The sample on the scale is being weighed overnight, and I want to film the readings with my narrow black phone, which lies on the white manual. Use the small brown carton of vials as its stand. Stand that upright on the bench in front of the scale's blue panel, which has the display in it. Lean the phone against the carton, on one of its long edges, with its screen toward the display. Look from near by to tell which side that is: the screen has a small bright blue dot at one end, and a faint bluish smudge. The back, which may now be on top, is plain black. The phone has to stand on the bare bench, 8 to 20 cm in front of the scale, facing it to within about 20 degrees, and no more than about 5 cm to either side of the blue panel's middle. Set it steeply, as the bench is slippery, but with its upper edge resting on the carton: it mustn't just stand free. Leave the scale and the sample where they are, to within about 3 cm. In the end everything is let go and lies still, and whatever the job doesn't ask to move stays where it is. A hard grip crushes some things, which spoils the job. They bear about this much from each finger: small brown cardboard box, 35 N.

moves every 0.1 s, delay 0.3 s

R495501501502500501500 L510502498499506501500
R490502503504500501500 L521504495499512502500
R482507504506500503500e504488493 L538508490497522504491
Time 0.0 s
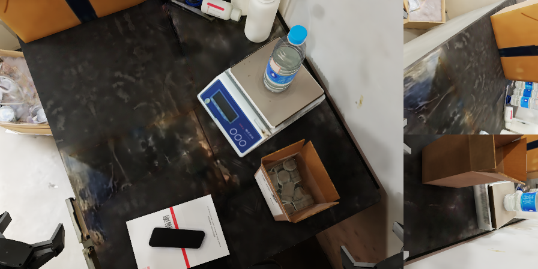C576 R571690249469560574592500539107e581656125 L410689256515557581598499482106e418679137

R475508505508499504500e507485493 L551512486495530505491
R471512502507498505500 L554513486495533506486
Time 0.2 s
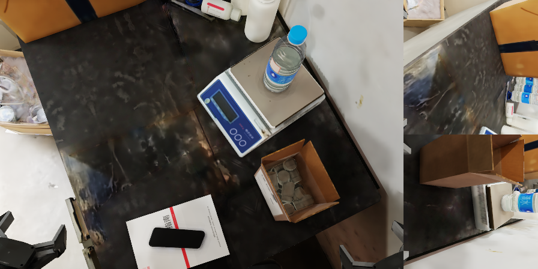C576 R570690250468558575592499539107e580655125 L413689255519557580597500477106e416678137

R470511504508499505500 L554514485496534506491
R470510505509500505500e507498502 L554514485496534506489
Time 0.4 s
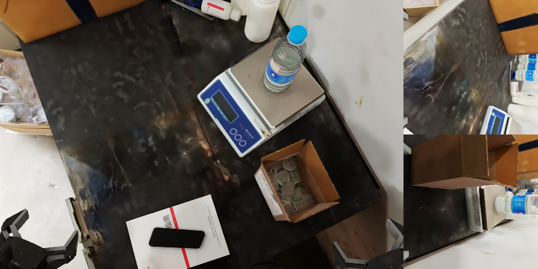C576 R567690252468552579592498539107e580654123 L422690254532559574591502460102e410674135

R470510506509500506500e514499505 L553513486495533507493
R469512504507498505500 L553511486496533507489
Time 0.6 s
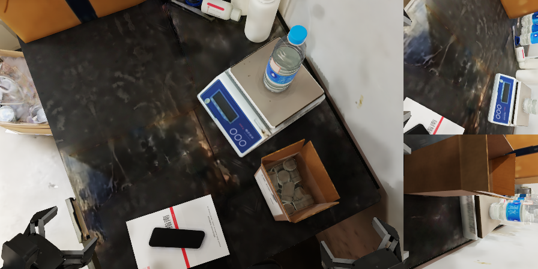C576 R561692252465546582592498540107e581652122 L433692251546563563579504439094e401669137

R470510505508499504500 L554510487497534506492
R477506505507499504500e510507510 L550515488496534506488
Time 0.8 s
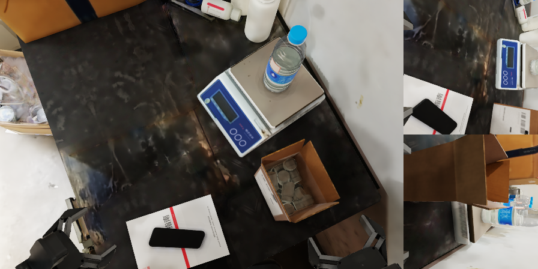C576 R555693254464538585592499539107e581653123 L445695248557567548562504421088e392664143

R484506503504499504500e518503511 L546518489497534506492
R491504501 L530517494498525505492
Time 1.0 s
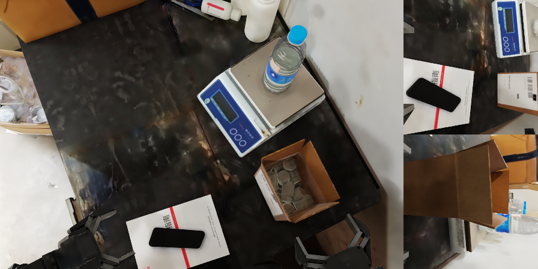C576 R549695255462532587592499540107e582654124 L456697245563571531541504409082e386661154

R496502500 L518516497498517503500
Re510498504 L507509500499508502500
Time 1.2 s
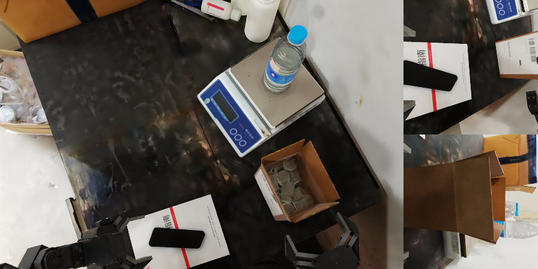C576 R545696256462527588592500540107e583655126 L466701243566574513517502401075e384661166

Re510498503 L502503501
hold
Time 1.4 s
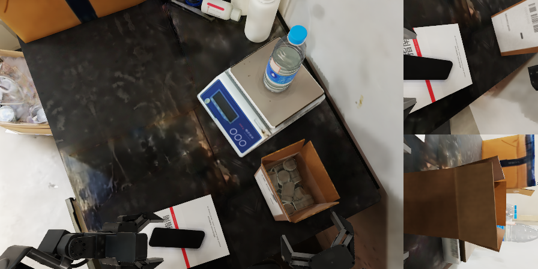C576 R544697256460526588591500541107e586655127 L471704241565576501501500400071e385662174

hold
hold
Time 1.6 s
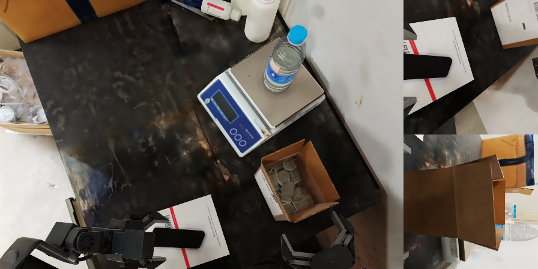C576 R544697256460526588591500541107e587655128 L472706242564577498496500400070e386662176

hold
hold
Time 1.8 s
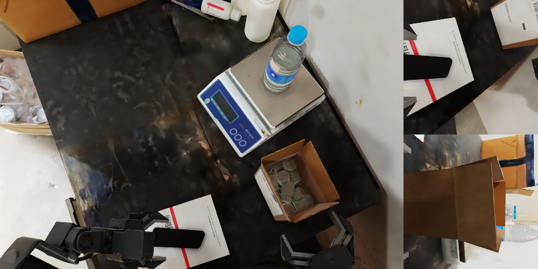C576 R544697256460526588591500541107e587655128 L472706242564577498496500400070e386662177

hold
hold
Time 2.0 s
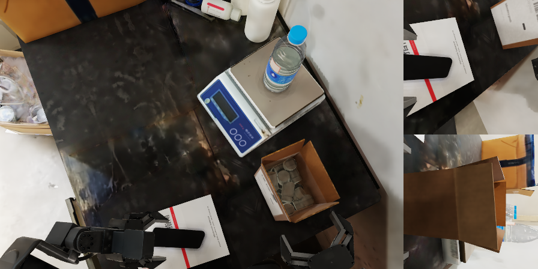C576 R544697256460526588591500541107e587655128 L472706242564577498496500400070e386662177

hold
R497500507 L503505500
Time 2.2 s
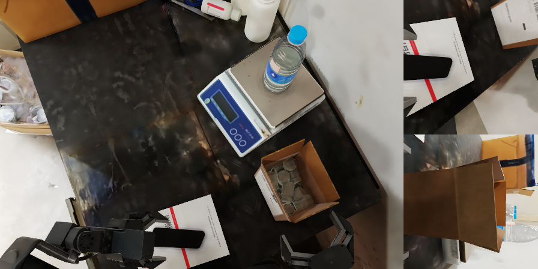C576 R544697256460526588591500541107e588655128 L472706242564577497496500400070e386662177

R495500513 L505510500
R492499521501500500492 L508516500500500499492
R491499526501500500492e506520524 L509520500500500500492
R492498521501500500490e508515521 L508520498500500500486
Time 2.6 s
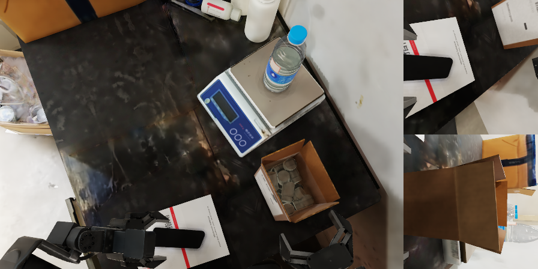C576 R543697257461526588591501541107e588656129 L473707242564577497496500400070e387663177

R494498514501499499495 L507517498500500500490
R497499506500500500484 L503513499500499500492
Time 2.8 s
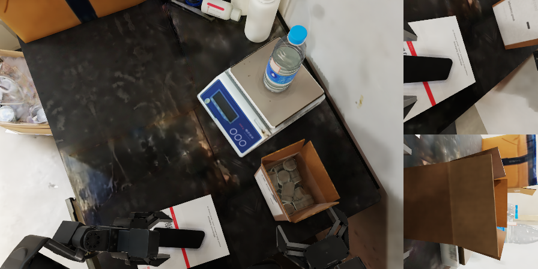C576 R542698261461526588591501540103e588660133 L474710242564577498496500400066e388664177

R499499503500500500484 L502508499
R499499501500500500484 L500504499500500500484
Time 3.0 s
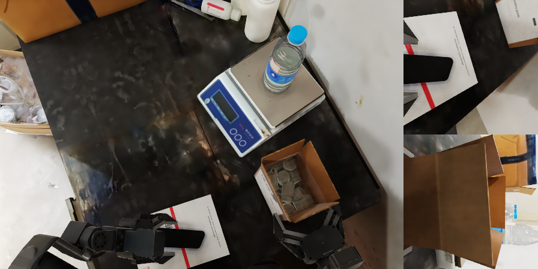C576 R540698265461526588591500541096e589663137 L476715242564577498496501400055e389666177

R499499501501500500487 L500502500500500500484
R499499501501500500492 L500502500499500500484
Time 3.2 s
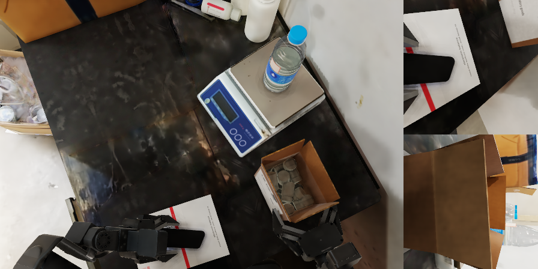C576 R540698266461526588591500541088e589663137 L476716242564577498497501400053e390666176

R500499501500500500492 L499502500499500500484
R500492501500500500492 L499502500500499500492
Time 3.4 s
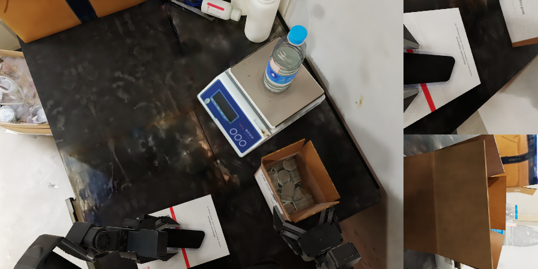C576 R540698266461526588591500541084e589663137 L477716242564577498496501400045e390667176

R500486501 L499502500500499500492
R501481501 L496493500501500500492
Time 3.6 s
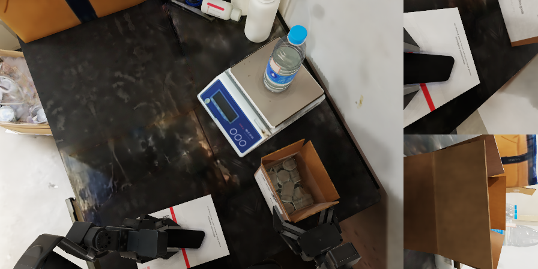C576 R539698266461526588591500541084e589663138 L477716242564577498496500400042e390667176

R501482501 L494484499503501499490
R501488501 L483473500510506496490
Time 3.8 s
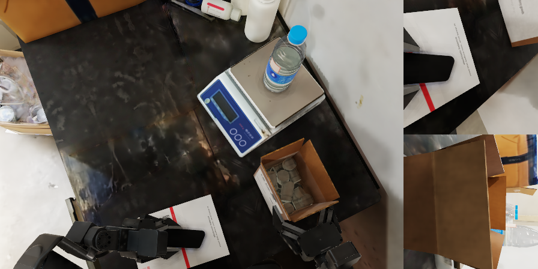C576 R539696266461527588591500541084e590663137 L477716242564577498496501400042e390667176

R501495500 L474468500516510492490
L463475500520511492490
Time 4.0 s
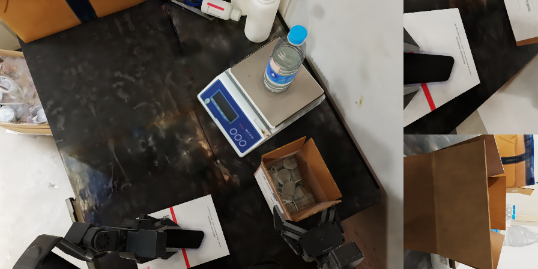C576 R539693266461527588591501541084e590663137 L476715242564577498496501400042e389665176

R501498500 L460482499521512491490
R501498501 L458486498520512491490
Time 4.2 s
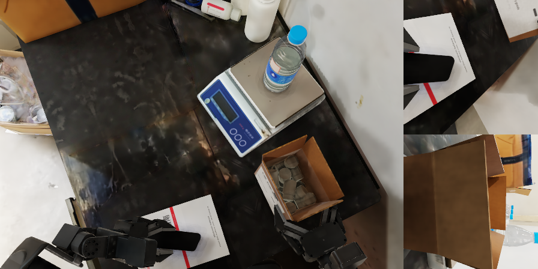C576 R539691266461526588591500541084e590662137 L471707241569572502488514402042e383659171

R501498501 L458485499520511491490
R501498501 L468489499515508493490
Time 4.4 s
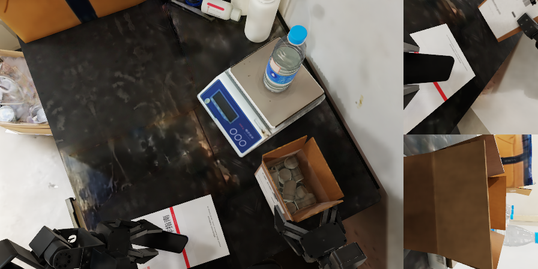C576 R539691266461527588591500541084e590662137 L466703241573568506482527405042e379653167

L477493500511506496490
L489495501506503498490
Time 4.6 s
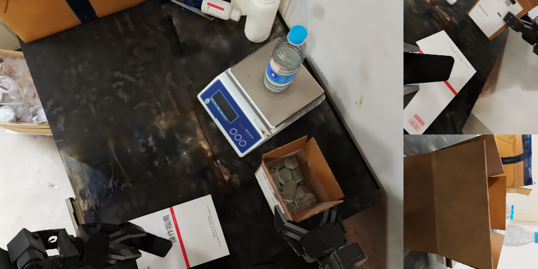C576 R539691266461526588591500541084e590662137 L456699240580560510475547415042e375646164

L496498502
L500498501
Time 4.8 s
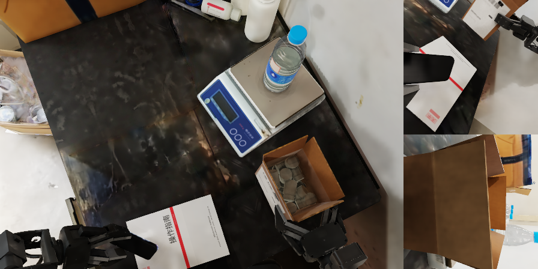C576 R539691266461526588591500541084e590662137 L452698240581557511473553419042e374644163

L500498500
L500497501
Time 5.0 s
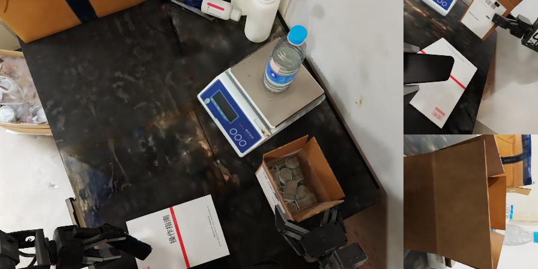C576 R539691266461526588591500541084e590662137 L450698240582556511473555421042e374644163

L500497501
L501498500
L501498500
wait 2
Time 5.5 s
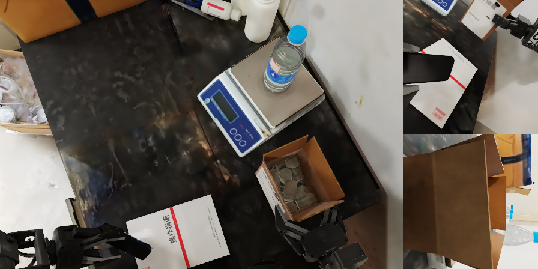C576 R539691266461526588591500541084e590662137 L450698240582556511473555421042e374644163

hold
hold
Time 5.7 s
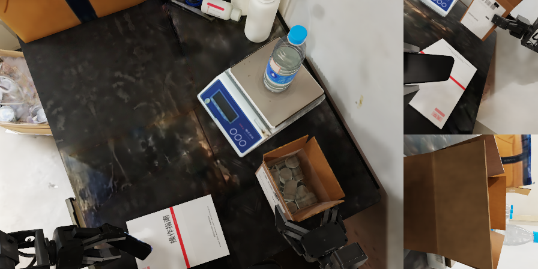C576 R539691266461526588591500541084e590662137 L450697240582556511473556421042e374644163

R490500496
R480499493500499500490
R460500488499497501490
R448500486499496501490
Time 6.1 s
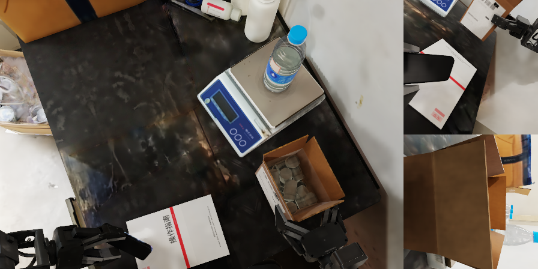C576 R539691266461526588591500540084e590662137 L450697240582556511473556422042e374644163

R439499490500495501490
R437500495500495501490
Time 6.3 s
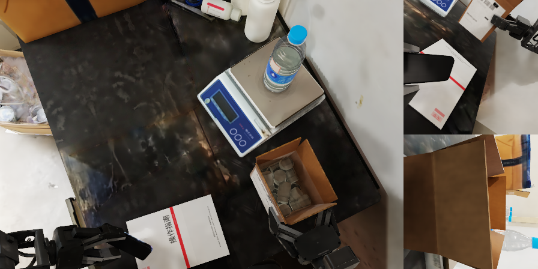C576 R534691264461526588591499541084e590663137 L450697240582556511473556422042e374644163

R437500503500495502490
R438501509500496501490
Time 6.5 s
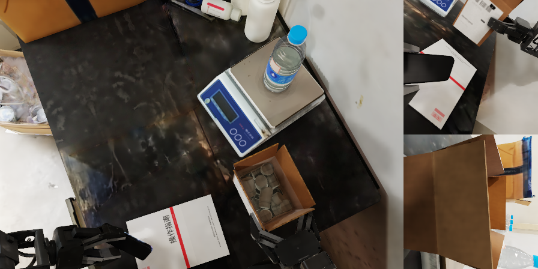C576 R524691262458526587590499543084e587665138 L450697240582556511473556422042e374644163

R440500518500496501490
R441500523500495501490e473530548
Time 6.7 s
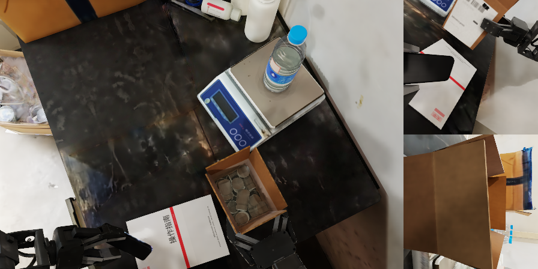C576 R512691261456526586589499546084e584670142 L450697240582556511473556422042e374644163

R445500528501496501490e475526554
R446501531501495500490
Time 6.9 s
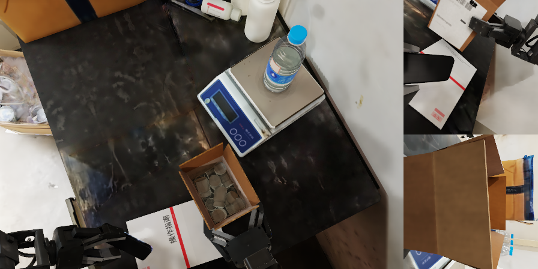C576 R500692263454527585588499548084e578676148 L450697240582556511473556422042e374644163

R447502532500495500490
R448502532501496500490
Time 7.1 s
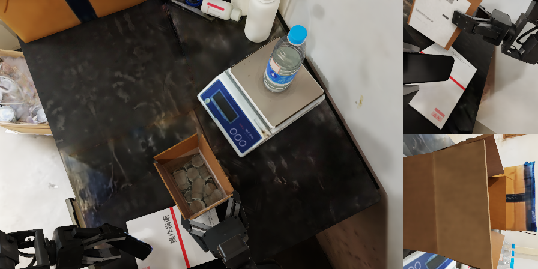C576 R489692268452527583586500550084e571682157 L450697240582556511473556422042e374644163

R459507524e483505545
R469511517500498500490e495502539
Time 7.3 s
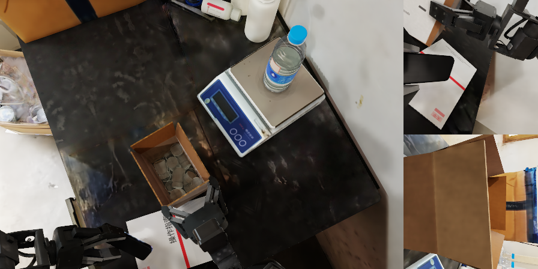C576 R478693274449527582585500553084e565686167 L450697240582556511473556422042e374644163

R484511509
R492507503
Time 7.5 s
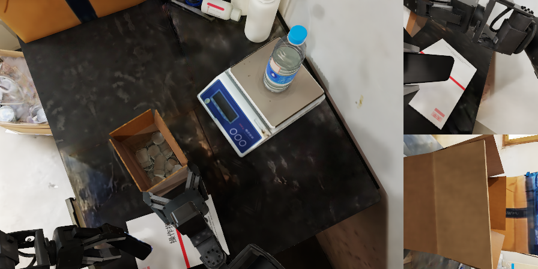C576 R469694280447526581584500554084e559688175 L450697240582556511473556422042e374644163

R497505499500499500514e511499512
R498502498500499500514e514498515
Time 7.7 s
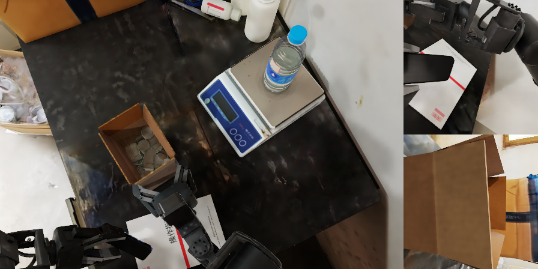C576 R464696283447526581583500555084e558688182 L450697240582556511473556422042e374644163

R499501499501499499519
R498503496500499499511
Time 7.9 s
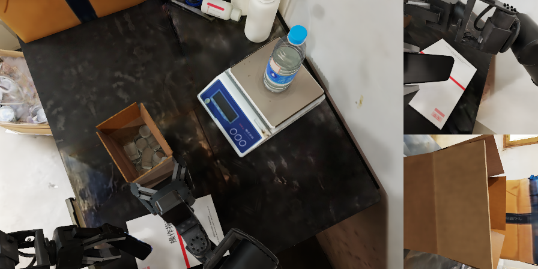C576 R463697283446526580583501555085e559688185 L450697240582556511473556422042e374644163

R503504490499499499505e514498503
R508503484e521497501
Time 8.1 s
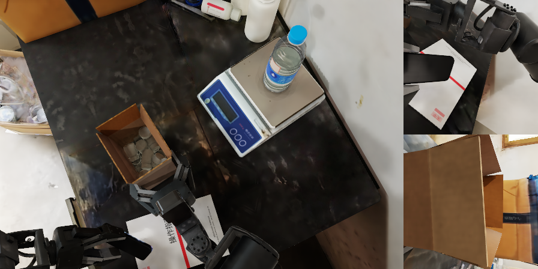C576 R463696284446525580583500556096e561688187 L450697240582556511473556422042e374644163

R516501473499499499500
R521501463498499500500
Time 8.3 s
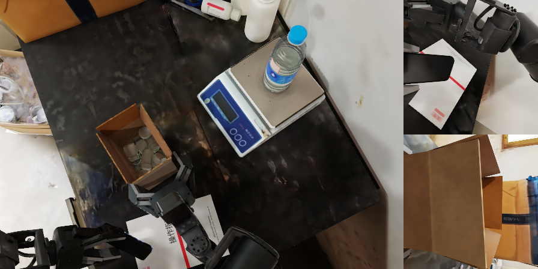C576 R463696283446525580583500556104e562687187 L450697240582556511473556422042e374644163

R529502458492496500492
R535499458488494501492
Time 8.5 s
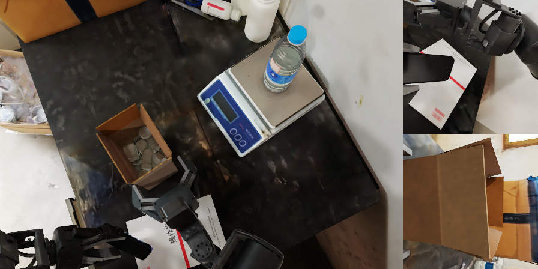C576 R466696280446525580583500556104e567687187 L450697240582556511473556422042e374644163

R542493462486493502484 L509500502503502498490
R544493461483492502484 L519499504506504497490
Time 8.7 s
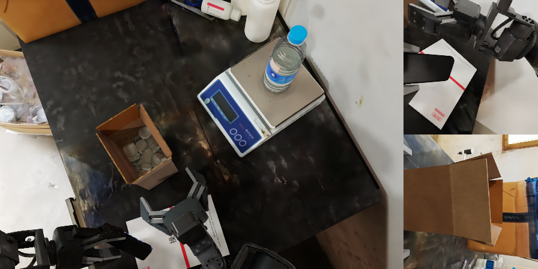C576 R471696272445527579582502557103e573686182 L450697240582556511473556422042e374644163

R546491464484492501484 L537497508512508493490
R546491464484492501484 L549495511518511491490
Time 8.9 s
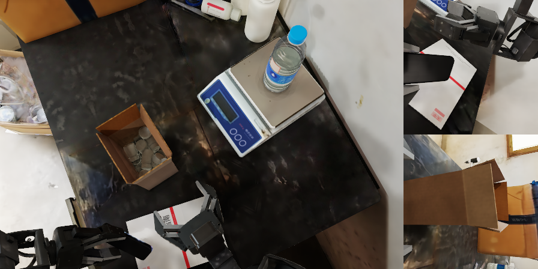C576 R478694264440534573579509561096e582682177 L451697240582556512473556422042e374645163

R546493465484493501484 L555494513520511490490
R547493466484493500484 L555493514520511490490
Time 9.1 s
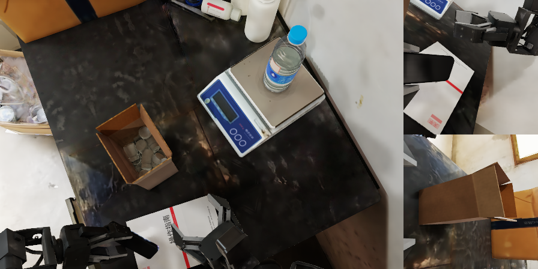C576 R489692254434543562573521565082e594676171 L458697242585552512471564429042e379653165

R537497474488495499484 L555493514519512490490
R528499484493497498484e518475486 L555493514518512490490
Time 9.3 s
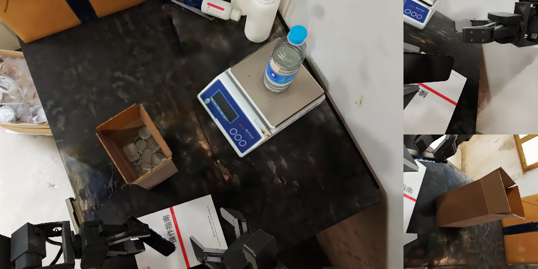C576 R496690249430547554570528566074e600671168 L466697244588547511469573439042e383660168

R513502490495498499484 L542494511514508492490
R506503497498500499486 L529496508510506495490
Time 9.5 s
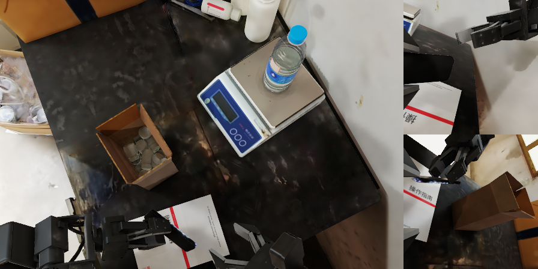C576 R504688242427552545566535566063e607664165 L477696246591539510470583453042e391668173

R502503499499500500492 L514499504505503498490
R501503499 L506498502
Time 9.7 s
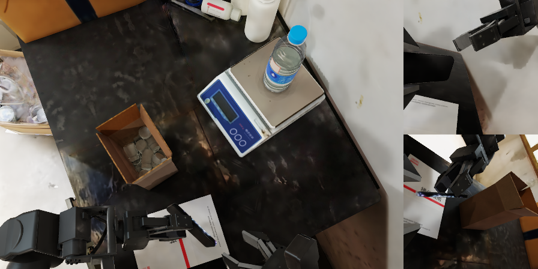C576 R508687240427554541565538566052e611660163 L487694249594532508472590466042e399673180

R501503499
R501503499
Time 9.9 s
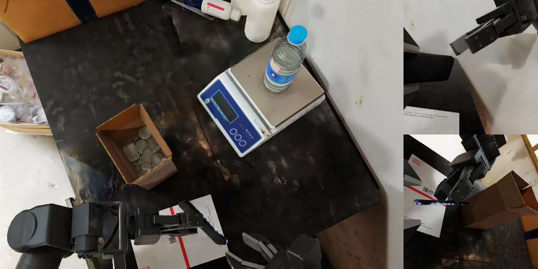C576 R509687239427554541565538566043e611659162 L492694250595530506473592472042e403676183

R501503499
R500502499
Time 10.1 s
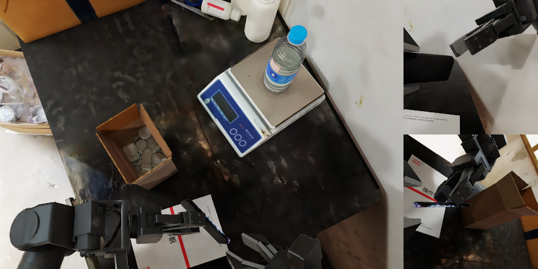C576 R509687239427554541565538566041e611659162 L492694251595529506473592473042e403676183

hold
hold
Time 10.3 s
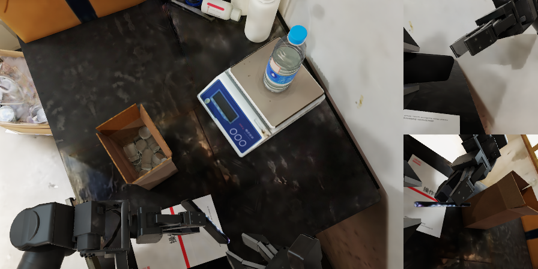C576 R509688239427555541565538566041e611659162 L492694251595529506473592473042e403676183

hold
hold
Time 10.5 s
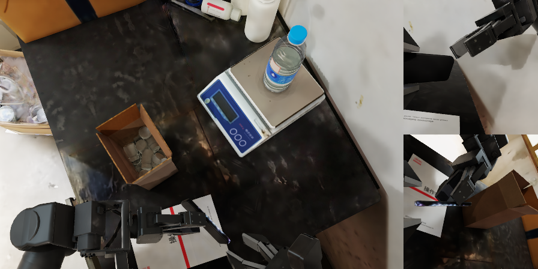C576 R509688239427555541565538566041e611659162 L492694251595529506474592473042e403676183

R496503503500500500495
R492506505500500500495
R486509510501500500487
R481512513501500500490
R483510511500500500489
